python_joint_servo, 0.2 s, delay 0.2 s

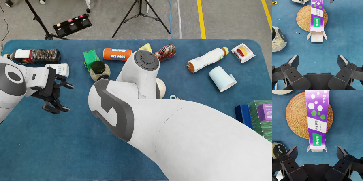R joints 36 12 -7 -133 35 149 47, 469 41 124, 0 31 -95, -100 3 1, 85. L joints 30 6 -21 -137 -37 130 82, 473 230 146, -2 -50 -86, -100 4 0, 85. Camera 221 -29 835, 38 -1 -93, -2 -100 0
right.servo_j([0.635, 0.210, -0.125, -2.315, 0.610, 2.605, 0.814])
right.gripper.move(0.085)
left.servo_j([0.519, 0.097, -0.371, -2.388, -0.641, 2.262, 1.438])
left.gripper.move(0.085)

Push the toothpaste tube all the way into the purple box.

right.servo_j([0.635, 0.204, -0.124, -2.321, 0.613, 2.606, 0.812])
left.servo_j([0.519, 0.095, -0.371, -2.390, -0.641, 2.262, 1.438])
